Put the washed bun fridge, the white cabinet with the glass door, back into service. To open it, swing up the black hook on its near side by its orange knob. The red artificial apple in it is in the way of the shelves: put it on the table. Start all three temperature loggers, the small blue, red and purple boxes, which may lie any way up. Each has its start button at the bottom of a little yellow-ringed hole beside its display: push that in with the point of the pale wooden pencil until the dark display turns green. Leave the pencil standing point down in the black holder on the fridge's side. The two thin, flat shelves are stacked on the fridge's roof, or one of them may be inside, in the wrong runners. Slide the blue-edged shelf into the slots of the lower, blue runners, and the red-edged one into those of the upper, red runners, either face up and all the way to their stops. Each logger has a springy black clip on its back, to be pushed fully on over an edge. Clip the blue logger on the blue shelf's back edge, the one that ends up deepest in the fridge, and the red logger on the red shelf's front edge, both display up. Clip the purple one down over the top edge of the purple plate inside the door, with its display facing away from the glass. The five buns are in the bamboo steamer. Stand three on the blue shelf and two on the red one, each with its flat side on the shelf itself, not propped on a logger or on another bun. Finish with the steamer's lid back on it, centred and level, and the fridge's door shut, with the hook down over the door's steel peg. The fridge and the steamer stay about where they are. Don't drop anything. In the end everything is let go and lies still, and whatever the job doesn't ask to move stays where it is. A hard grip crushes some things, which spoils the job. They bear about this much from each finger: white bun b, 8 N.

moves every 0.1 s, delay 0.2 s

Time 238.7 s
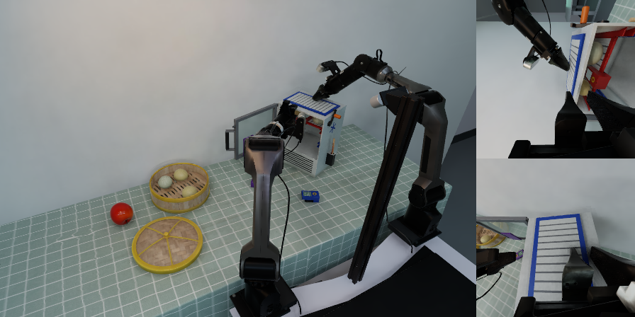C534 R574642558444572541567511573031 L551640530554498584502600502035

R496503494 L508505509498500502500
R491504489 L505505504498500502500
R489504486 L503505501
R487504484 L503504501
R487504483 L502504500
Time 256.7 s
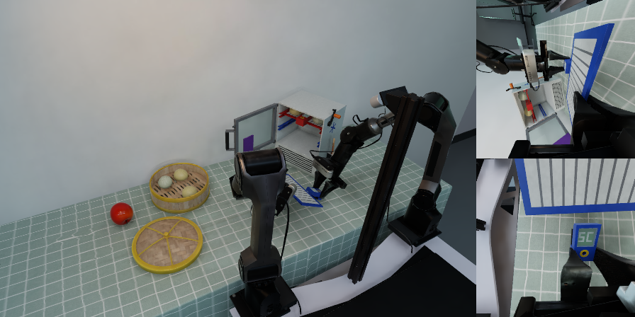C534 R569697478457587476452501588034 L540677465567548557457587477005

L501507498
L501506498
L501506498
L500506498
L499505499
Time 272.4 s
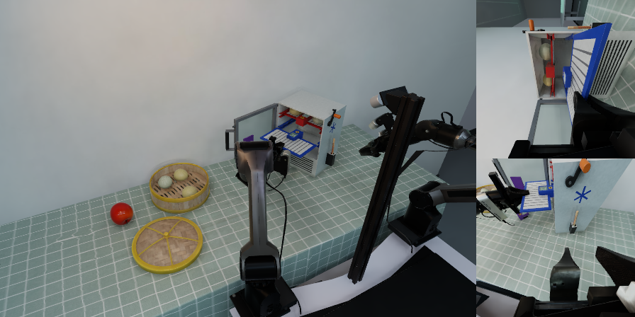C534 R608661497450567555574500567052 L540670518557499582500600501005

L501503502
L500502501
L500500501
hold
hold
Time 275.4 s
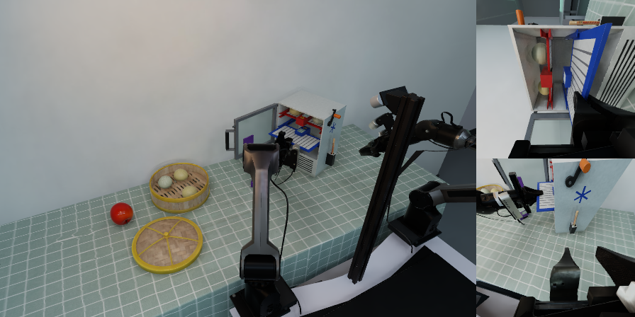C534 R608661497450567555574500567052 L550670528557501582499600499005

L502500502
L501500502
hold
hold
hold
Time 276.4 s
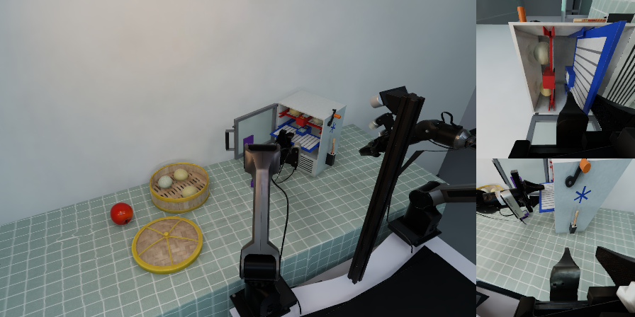C534 R608661497450567555574500567052 L550669529556499583501600501036

L500506499
L500506499
L500505499
L500504499
L500503499
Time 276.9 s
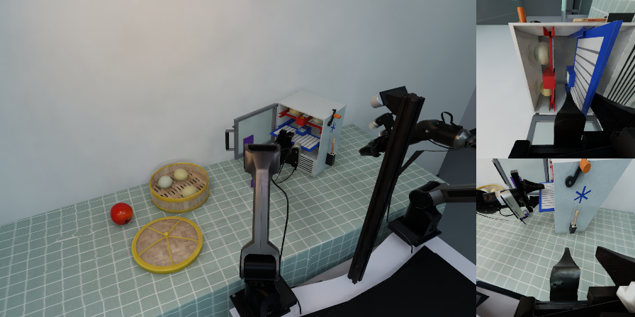C534 R608661497450567555574500567052 L550669529556499583500600501036

L500503499
L500503499
L500502499
hold
hold
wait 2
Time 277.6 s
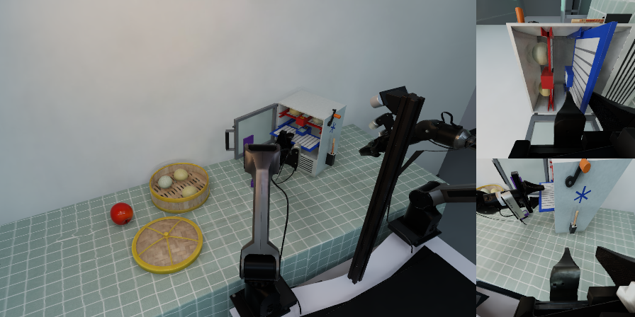C534 R608661497450567555574500567052 L550670529556499583500600501036

L493500494
L486500489
L481496484
L478490483501499499500
L471480483499494496500
L466475485497490494500
L467474488497489493500
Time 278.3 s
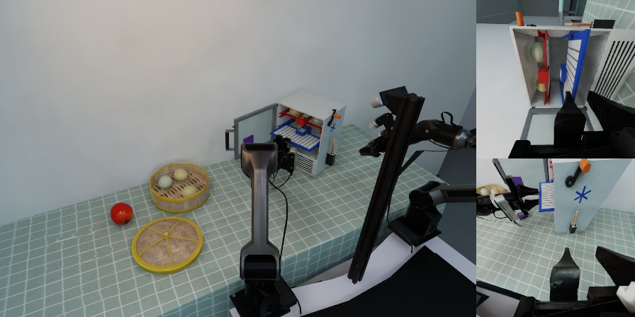C534 R608661497450567555574500567052 L544672523556503583500600497036

L462476489495487491509
L459479489493485490509
L463484490493486491500
L461485489493485490500
L459486486493484489500
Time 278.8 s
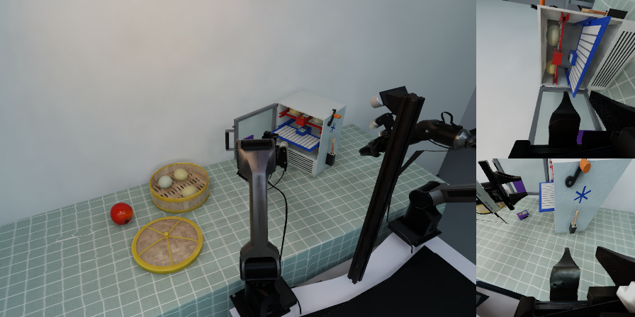C534 R608661497450567555574500567052 L531663517542504591510599491044

L464489488494487490500
L463490487494486489500
L460491485493484488500
L467493488494487490500
L465494487494486489507
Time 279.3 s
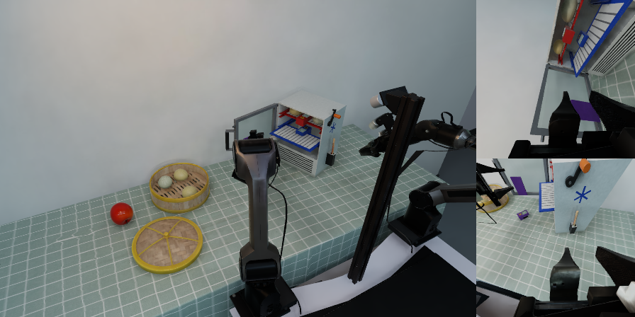C534 R608661497450567555574500567052 L518660511526508596525596485044

L462496485494484487507
L469496487495487490500
L466498486496486488500
L462499484495484487500
L457501481495482484500
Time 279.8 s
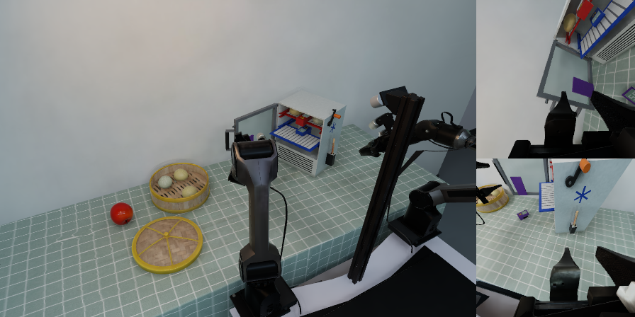C534 R608661497450567555574500567052 L506659506510513599539591484051

L455502481494480483500
L456503482495480482507
L457505482495480482507
L458506482496481482500
L459508483497481482500
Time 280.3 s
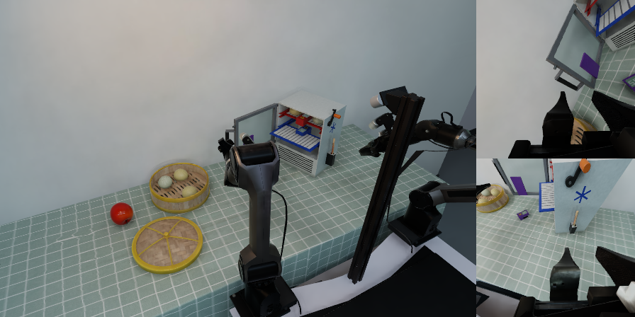C534 R608661497450567555574500567052 L490661498489521597560579490057

L460508484498481481500
L460509485498481481500
L461510486499481481506
L461510488499481481506
L462510491500481482500
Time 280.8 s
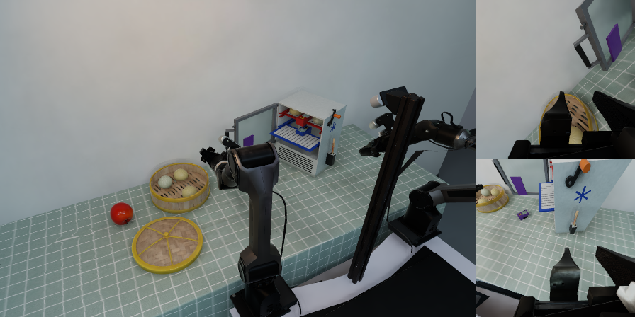C534 R608661497450567555574500567052 L474666492471531591578562504060

L461511493500481481500
L462513494501481481500
L462515495501481481500
L462516497502482481500
L462517498502482481500
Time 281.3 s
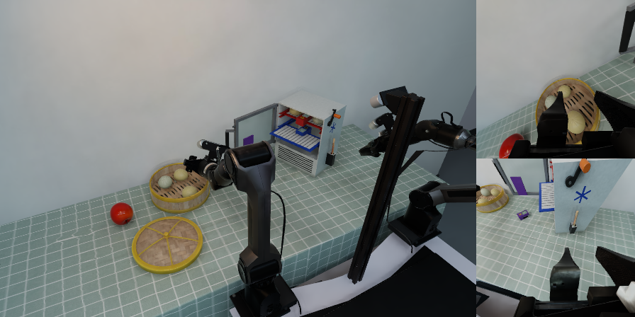C534 R608661497450567555574500567052 L460671488458540581587543524062

L463518500503482481500
L463519501503482481500
L465520502503483482500
L469518502503485484500
L474515502503487487500
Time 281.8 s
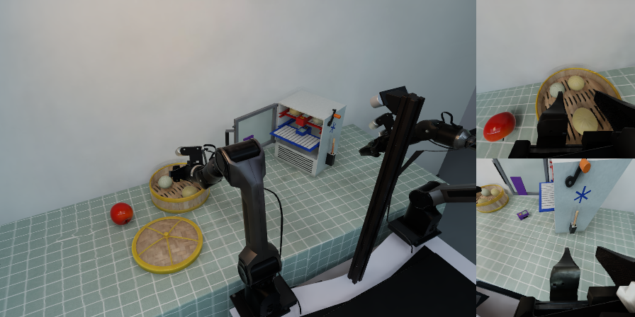C534 R608661497450567555574500567052 L446680488450550571586520546062

L479512503503489489500
L482510503503491491500
L485507502503493493500
L487505502503494494500
L489504502502495495500
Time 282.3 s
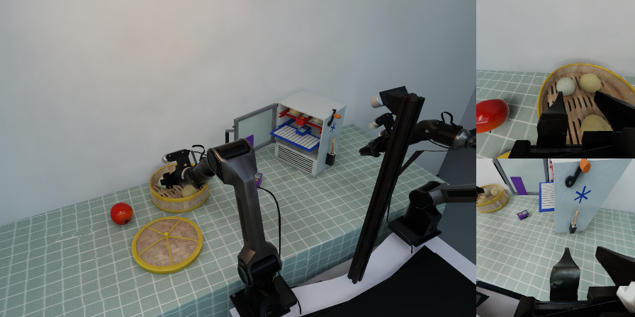C534 R608661497450567555574500567052 L438687489448555565581508558062

L490503502502495495500
L490503502502495496500
L489504502502495495500
L491502501502496496500
L494500501501498498500
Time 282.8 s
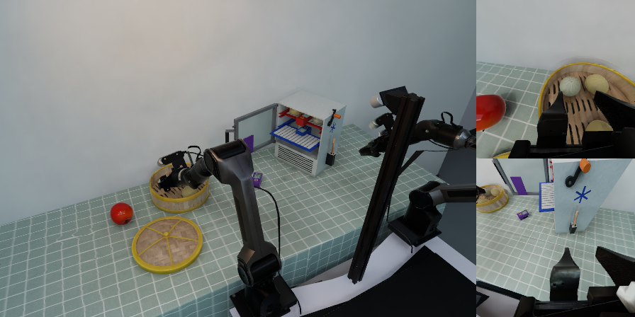C534 R608661497450567555574500567052 L436689489448557563578503562062

L496498501
L496497501
L496497501
L496497501
L497498501
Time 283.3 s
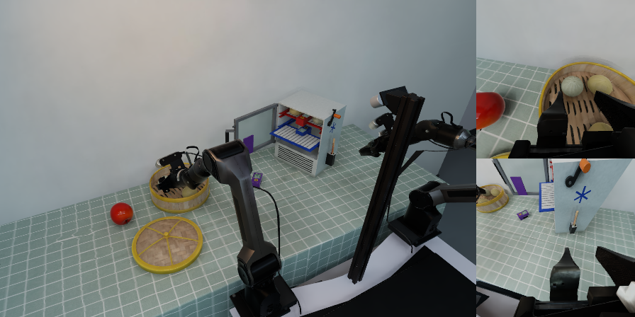C534 R608661497450567555574500567052 L435690489448558563577501563062

hold
hold
hold
hold
L498507505
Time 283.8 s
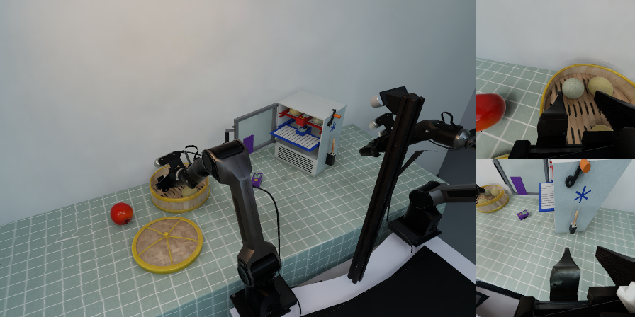C534 R608661497450567555574500567052 L434689489448557563577501564062

L496514510
L497512509
L495510509
L492505510
L491503511
L492503510
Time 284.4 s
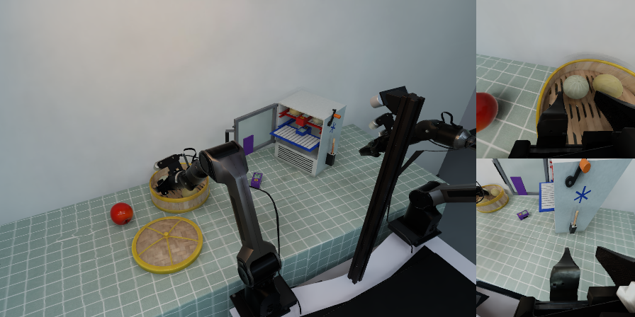C534 R608661497450567555574500567052 L432695492448559562577500564062

L493502508
L493501507
L493501507
L493501507
L495500506
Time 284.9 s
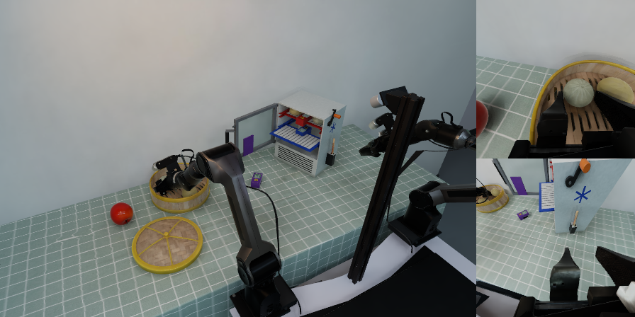C534 R608661497450567555574500567052 L430698495448559562577500564062

L496500505
L497499503
L498498502
L499498501501500501494
L499498501501500501494
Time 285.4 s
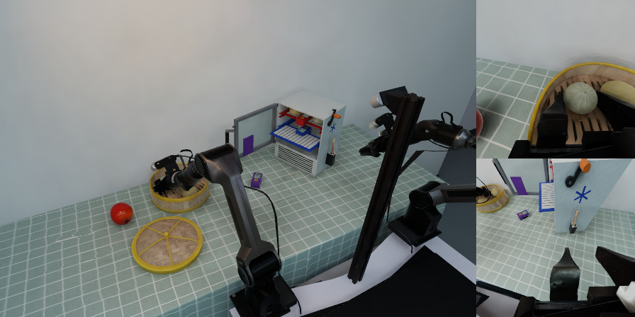C534 R608661497450567555574500567052 L428699497448558562577500564062

L499498501
L499498501
L499497501
L499497501
L499498500501500501494
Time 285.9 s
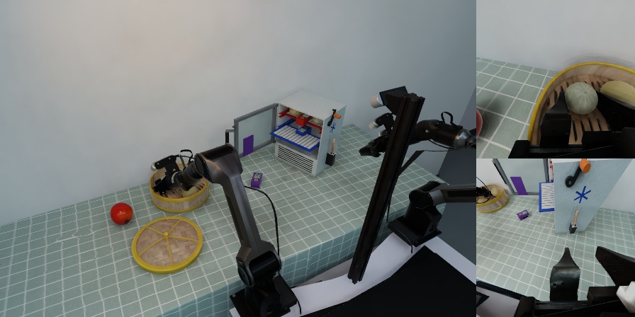C534 R608661497450567555574500567052 L428699497448558562577500564057

L500498500501500500494
hold
hold
hold
hold
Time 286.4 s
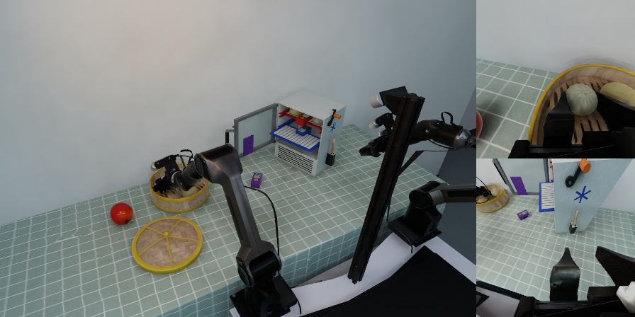C534 R608661497450567555574500567052 L428698497448557563577500564052

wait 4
L502484497
L504468495
L516458496499503500500
L528456499498505500500
L539470502498508498500
L547483505497510497500
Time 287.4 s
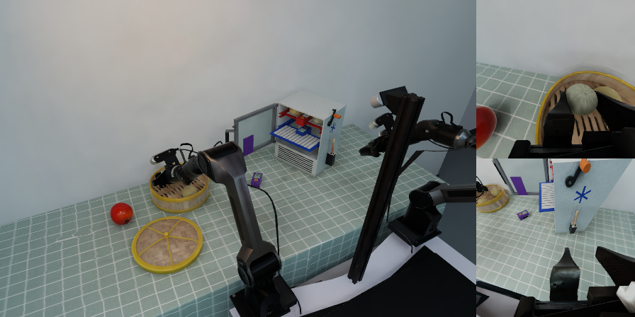C534 R608661497450567555574500567052 L431687495448557564578500563052

L550492506497511496500
L538496505497509498500
L537495504498509498500
L540493504498510498500
L547491504498511498500
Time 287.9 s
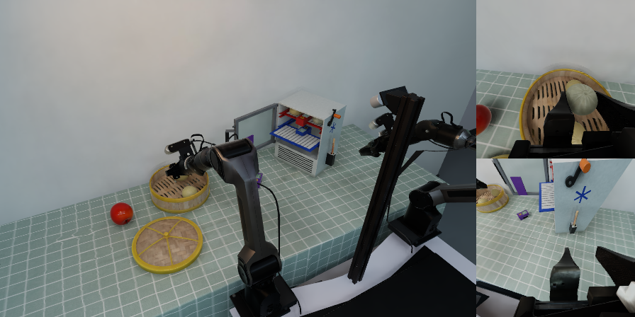C534 R608661497450567555574500567052 L446682497457560567584500554052

L537493504498509498500
L538493504498510498500
L541493504498511498500
L547492504498512498500
L537494503498509498500
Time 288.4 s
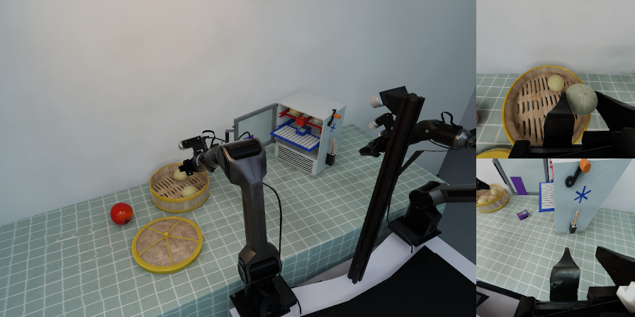C534 R608661497450567555574500567052 L461679498468563571591499542052

L537494503498510498500
L541493504498511498500
L548491505498513499500
L538493504498511499500
L537493505498511499500
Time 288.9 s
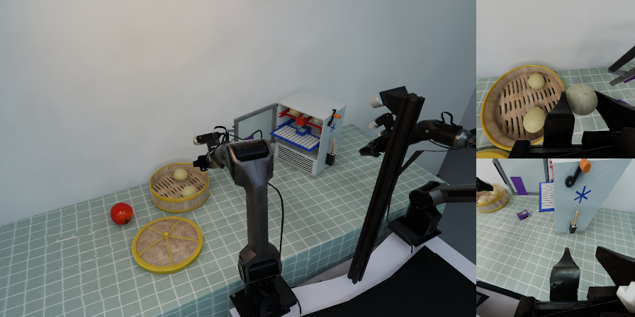C534 R608661497450567555574500567052 L476676500479564574596497529052

L539492507498511498500
L546488509499513498500
L536487509500511499500
L535485511501511500500
L537484514502512499500
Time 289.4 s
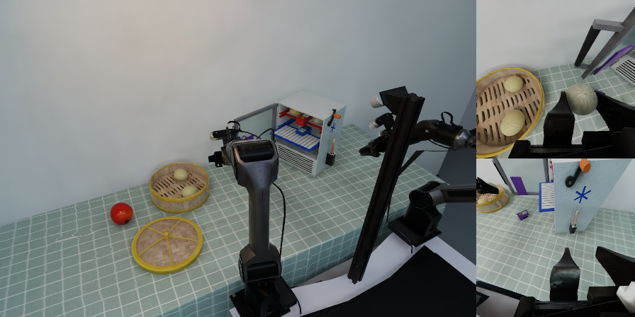C534 R608661497450567555574500567052 L491674502491567574599497515052

L543482517502513499500
L535486514501511499500
L534488516501510499500
L536490519500511499500
L541489522500513500500
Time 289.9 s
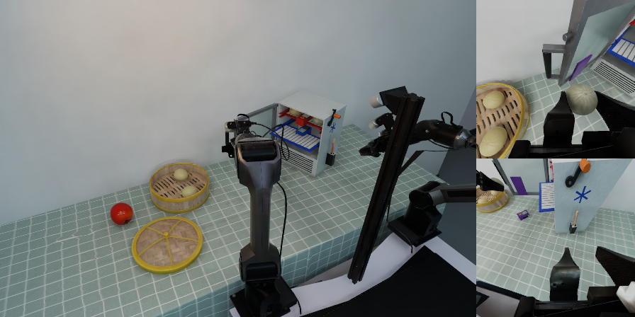C534 R608661497450567555574500567052 L503668507502565576600496501052

L533492517500510500500
L532492518500510500500
L533492522501510500500
L538490526501512500500
L531492520501509500500
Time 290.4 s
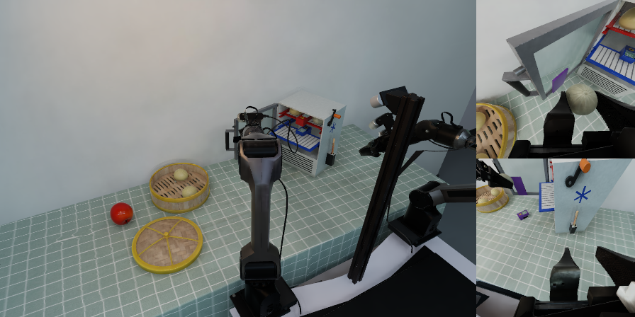C534 R608661497450567555574500567052 L516664515512564576599496488052

L530493520501509501500
L531493524502509501500
L536492529502511501500
L529494521502509500500
L529491519502509501500
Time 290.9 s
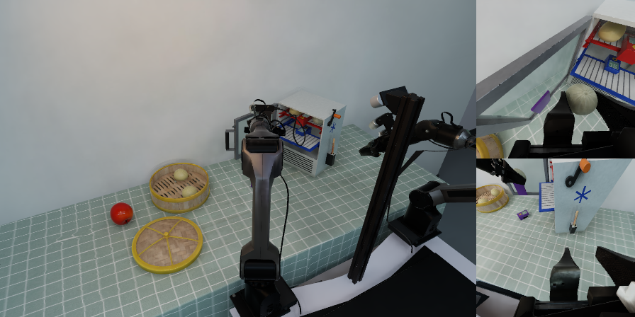C534 R608661497450567555574500567052 L527661526520561576597497477052

L529489519503509501500
L530486519503509500500
L528488516503508501500
L521492511502506501500
L516499510501505501500
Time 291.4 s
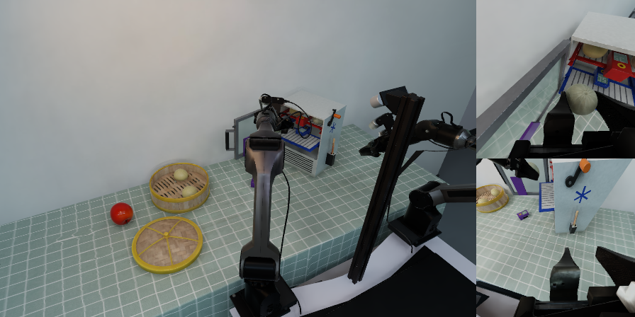C534 R608661497450567555574500567052 L536657534527558577594499467052

L513503509500504500500
L512505509
L512505507
L512503506
L511503506
